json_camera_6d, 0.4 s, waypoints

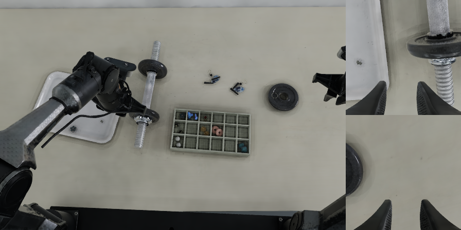R 442 -47 815, 2 33 94, 93 33 -14, 26. L -143 -15 784, 1 30 95, 94 32 -11, 28. Camera 855, -1 -36 -93
{"right": {"position": [0.442, -0.047, 0.815], "rotation": [0.355, -0.884, 0.305, 0.935, 0.328, -0.138], "gripper": 0.026}, "left": {"position": [-0.143, -0.015, 0.784], "rotation": [0.336, -0.898, 0.283, 0.942, 0.318, -0.108], "gripper": 0.028}}

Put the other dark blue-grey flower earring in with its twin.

{"right": {"position": [0.441, -0.047, 0.815], "rotation": [0.355, -0.883, 0.307, 0.935, 0.328, -0.138], "gripper": 0.025}, "left": {"position": [-0.304, 0.026, 0.840], "rotation": [0.200, -0.826, 0.527, 0.979, 0.182, -0.087], "gripper": 0.028}}
